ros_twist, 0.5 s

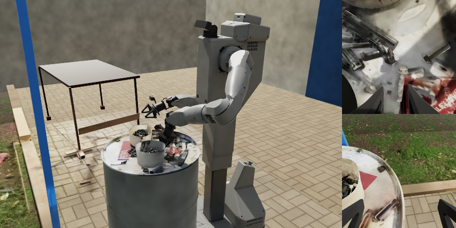R 451 -250 142, 94 0 -33, 0 -100 2, 89. L 426 72 36, 23 -19 -95, -90 -41 -14, 29. Camera 979 1692 875, -33 -88 -34, -94 35 0

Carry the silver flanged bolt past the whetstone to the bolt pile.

right_twist: {linear: {x: 0.000, y: 0.000, z: 0.000}, angular: {x: 0.00, y: 0.00, z: 0.00}}
right_gripper: {position: 0.089}
left_twist: {linear: {x: -0.001, y: -0.002, z: -0.024}, angular: {x: 0.00, y: 0.00, z: 0.00}}
left_gripper: {position: 0.030}
